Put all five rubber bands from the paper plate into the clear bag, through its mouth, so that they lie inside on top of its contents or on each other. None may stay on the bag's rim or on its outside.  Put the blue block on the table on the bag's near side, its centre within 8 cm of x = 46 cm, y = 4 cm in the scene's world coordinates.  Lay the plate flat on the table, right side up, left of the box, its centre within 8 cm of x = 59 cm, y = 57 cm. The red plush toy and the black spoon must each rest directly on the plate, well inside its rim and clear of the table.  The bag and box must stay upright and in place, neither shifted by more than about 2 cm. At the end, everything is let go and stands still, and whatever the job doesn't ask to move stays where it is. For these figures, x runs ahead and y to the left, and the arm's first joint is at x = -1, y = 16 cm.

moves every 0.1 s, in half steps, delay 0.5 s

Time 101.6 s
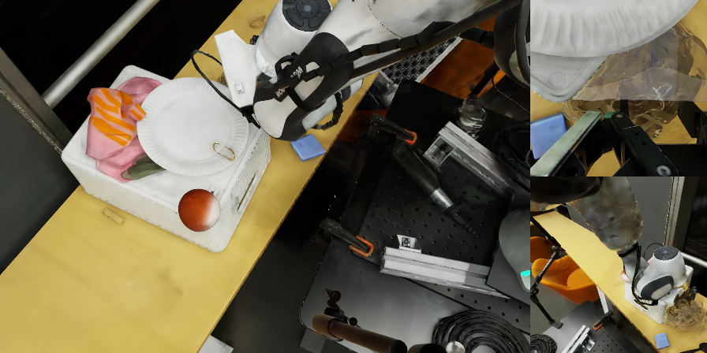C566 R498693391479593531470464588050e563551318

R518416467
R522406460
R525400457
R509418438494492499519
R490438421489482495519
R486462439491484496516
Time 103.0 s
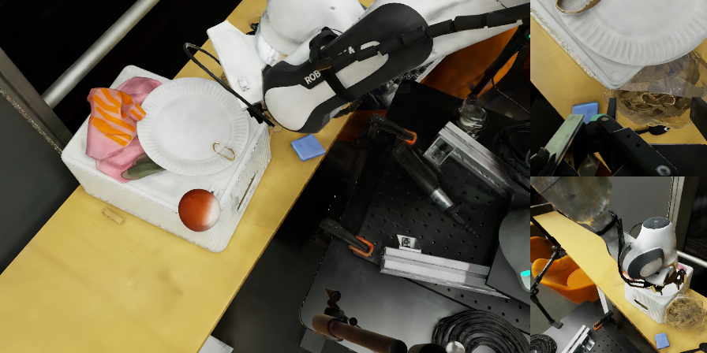C566 R498672372479596519456473586070e579536307

R454508468490480498500
R457510475493482496500
R464514485495488497500
R467516492497490497500
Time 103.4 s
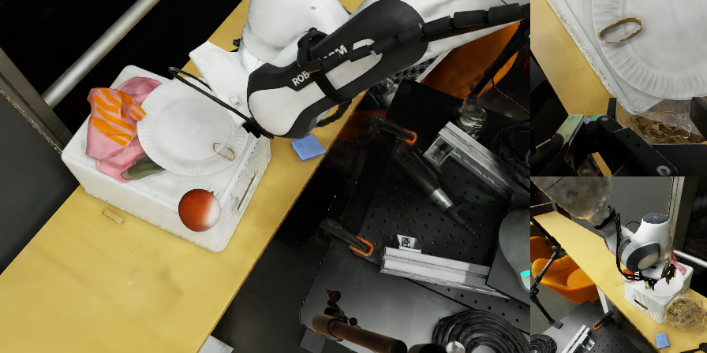C566 R493673363480598510444480580070e579536308

R470518497499492498500
R469520499499494498500
R471522499499494498500
R469522499499494498500
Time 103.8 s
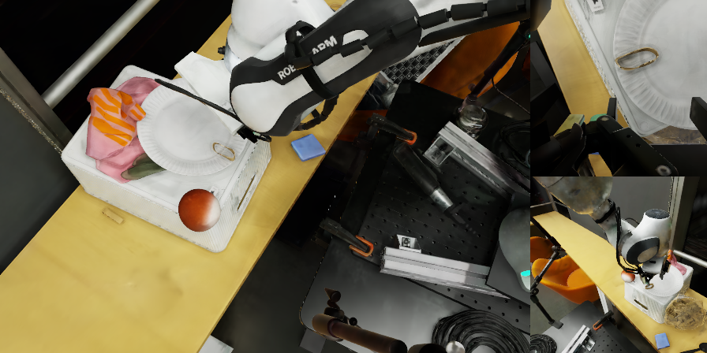C566 R488672355481598501433487573070e578536309

R471522499499494498500
R474520504
R477520509
R481518512
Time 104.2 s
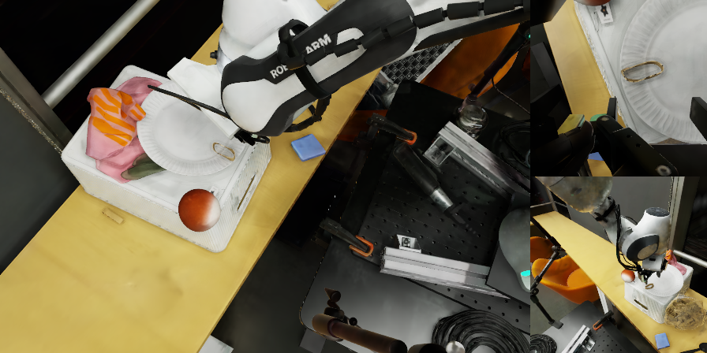C566 R486672352482598498429489570070e578536309

R483518512
R483518512
R483518512
R485518513
